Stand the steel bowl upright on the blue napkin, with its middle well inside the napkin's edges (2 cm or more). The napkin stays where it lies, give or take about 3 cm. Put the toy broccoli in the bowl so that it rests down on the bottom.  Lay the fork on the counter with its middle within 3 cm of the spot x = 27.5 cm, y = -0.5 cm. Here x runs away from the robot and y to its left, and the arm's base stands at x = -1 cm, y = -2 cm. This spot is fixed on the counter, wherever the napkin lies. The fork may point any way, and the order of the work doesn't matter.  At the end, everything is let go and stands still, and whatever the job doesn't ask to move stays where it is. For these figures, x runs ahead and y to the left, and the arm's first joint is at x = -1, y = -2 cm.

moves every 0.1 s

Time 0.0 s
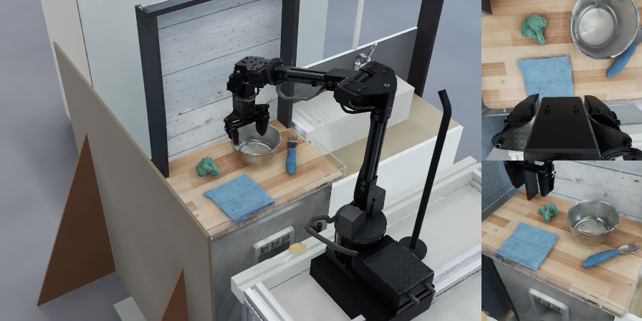C541 R504706504503600501413503450052

R504504509499500501485
R508505517499499501485
R511509525498500503492
R513512529497500504500
R513512531497501504500
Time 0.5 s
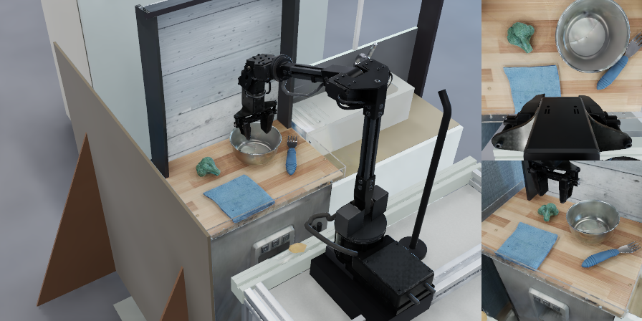C541 R509711514500600498415499447038

R508506520498502502500
R508506520498501503500
R509509527498499504500
R512512532497500504500
R508509521497501503500
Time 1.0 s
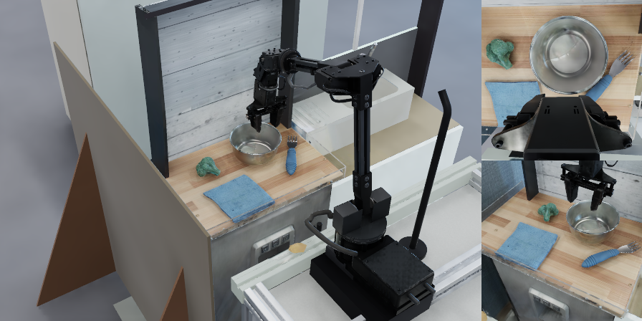C541 R515716526495600493416492447038

R508510521498501503500
R508511525498499504500
R510512526498500503500
R509510521498501503500
R504505511
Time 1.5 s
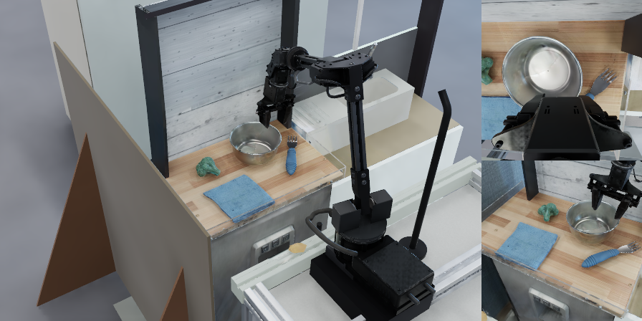C541 R519722536490599490417486446038

R502505509499500502500
R500505509
R501506509
R501505507
R500504506499500501500
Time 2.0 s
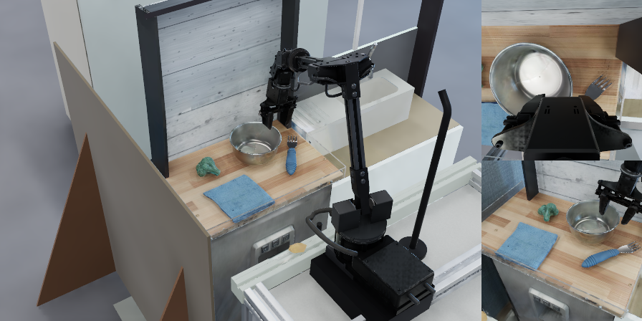C541 R521726539489599489417485446038

R500503506
R500503506
R500503506500500502500
R499501505
R499500503
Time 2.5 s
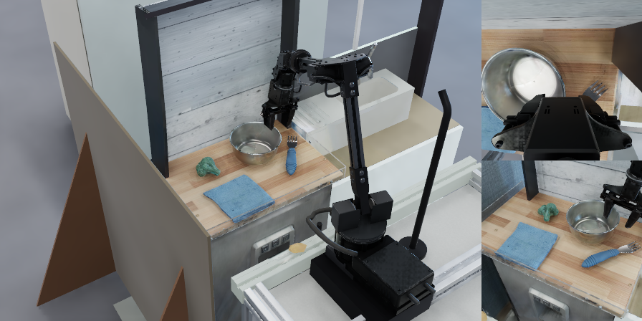C541 R522728541488599488417483446038

R498498502
R498498501
R498497502
R498497502
R499498501
hold
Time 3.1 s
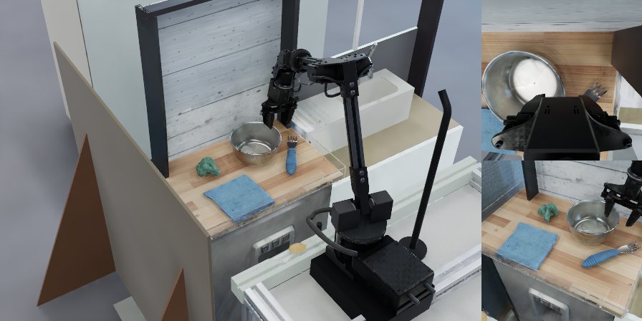C541 R521728542488599488417483446038

hold
R498505498
R497511496
R496518494
R496522494
R497521493
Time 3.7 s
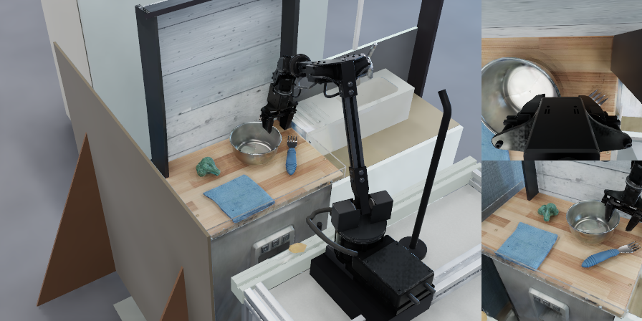C541 R521733543486599491416484447038

R498516495
R498509496499499499462
R498504495499499499462
R498503496499498500478
R499503496499499500495
